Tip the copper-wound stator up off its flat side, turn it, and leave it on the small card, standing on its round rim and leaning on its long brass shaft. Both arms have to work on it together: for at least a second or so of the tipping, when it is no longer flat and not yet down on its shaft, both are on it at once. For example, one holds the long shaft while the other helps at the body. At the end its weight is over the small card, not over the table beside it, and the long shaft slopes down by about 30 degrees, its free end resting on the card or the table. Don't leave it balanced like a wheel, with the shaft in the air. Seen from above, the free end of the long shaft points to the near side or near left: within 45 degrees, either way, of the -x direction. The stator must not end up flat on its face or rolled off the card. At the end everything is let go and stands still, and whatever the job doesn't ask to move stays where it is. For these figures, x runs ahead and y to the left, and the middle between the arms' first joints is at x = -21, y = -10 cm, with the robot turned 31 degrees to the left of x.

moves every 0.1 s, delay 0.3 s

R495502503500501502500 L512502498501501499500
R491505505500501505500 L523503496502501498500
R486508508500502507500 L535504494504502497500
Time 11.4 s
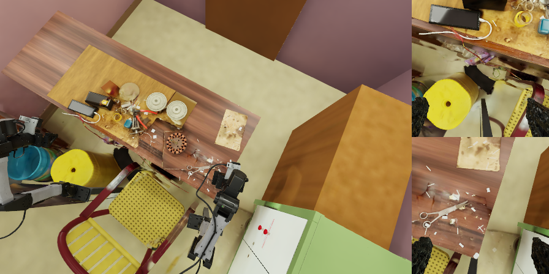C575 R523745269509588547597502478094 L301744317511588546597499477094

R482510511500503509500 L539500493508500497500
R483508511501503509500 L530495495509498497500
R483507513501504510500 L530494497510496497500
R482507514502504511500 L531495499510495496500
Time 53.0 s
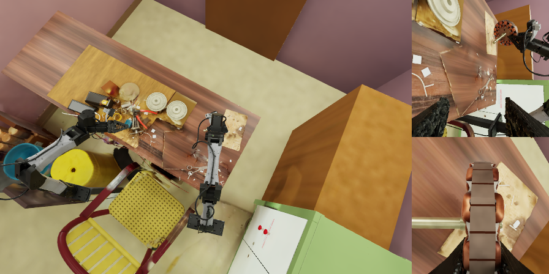C575 R517784341518586548590466527024 L390767333590541515543412479055

R520524517498481493490
R516523518499481494490
R514524518500482495490
R504526516501486498490
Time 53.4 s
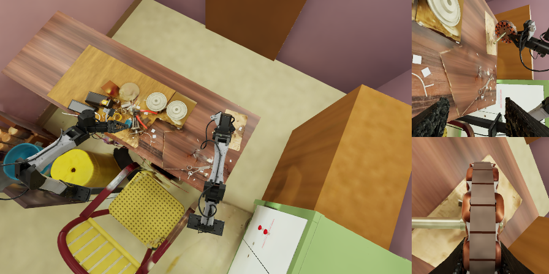C575 R528787342521585548581458540024 L390767333590541515543412479055

R495528515502489502490
R488532513501491504490
R485537509500493506490
R483538507499493506490
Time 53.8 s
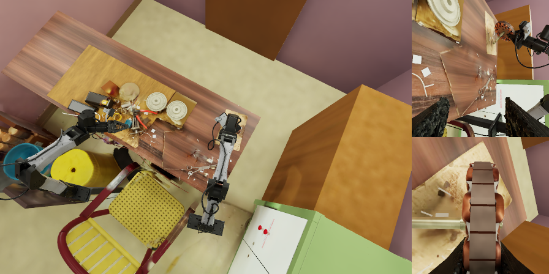C575 R536790343523584549572452549024 L390767333590541515543412479055

R484537506499494507490
R484532507499495507490
R484528508500495507490
R485528508500495507490
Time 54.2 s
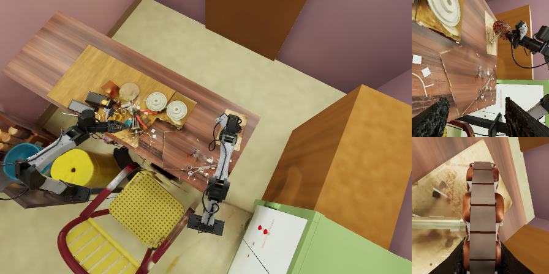C575 R537795344523583550570450551024 L390767333590541515543412479055

R484532506499495507490
R483535501497495508490
R482536498495495508490
R481537495493495508490
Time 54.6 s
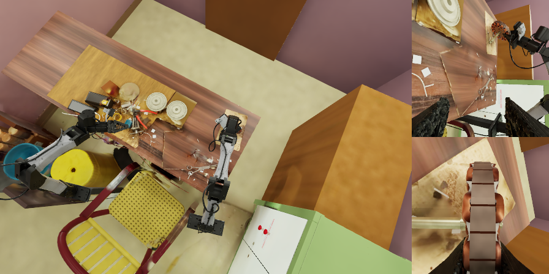C575 R537797345523583551570449550024 L390767333590541515543412479055

R480538491491495509490
R480538491491495509490
R480538491491495509490
R480538491491495509490
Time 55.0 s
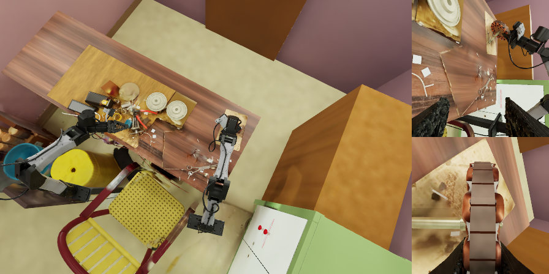C575 R538797345524582552569448550024 L390767333590541515543412479055

R480538491491495509490
R481537491491496509490
R482536491492496508490
R482535491492496508490
R482535491492496508490
R482535491492496508490
R482534491492496508490
R483529494493496508490
R484524496494496508490
R484519498495496507490
R484515500496496507490
R484515500496496507490
R484515500496496507490
R484515500496496507490
R484515500496496507490
R485515500496496507490
R485515499496496507490
R486514499497496506490
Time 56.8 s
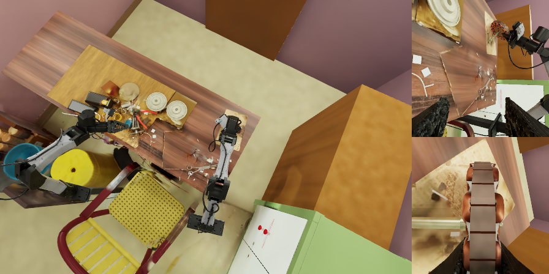C575 R537798345524582552569448550024 L390767333590541515543412479055

R486515498496496506490
R486515497496496506490
R486514498496496506490
R486514497496497506490
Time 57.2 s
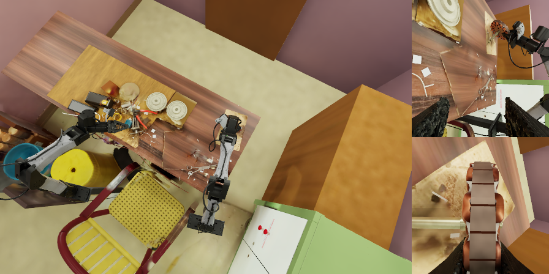C575 R537798346523582552570449550024 L390767333590541515543412479055

R486514497496496506490
R486514497496496506490
R486514497496497506490
R485518492494497507540
R483522487491497508540
R483527482488497508540
R490539468481500506532
R497541460479502505527
